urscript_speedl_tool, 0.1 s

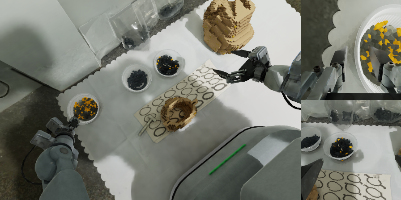R 261 542 273, -58 57 58, 71 0 71, 101. L -354 751 87, -24 80 55, 63 -30 71, 31. Camera 790, 0 97 23, 100 0 0

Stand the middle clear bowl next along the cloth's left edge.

speedl(in_tool([0.000, 0.000, 0.000, 0.00, 0.00, 0.00]), a=5) # right
rq_move(0) # right
speedl(in_tool([0.045, 0.005, -0.078, 0.00, 0.00, 0.00]), a=5) # left
rq_move(178) # left
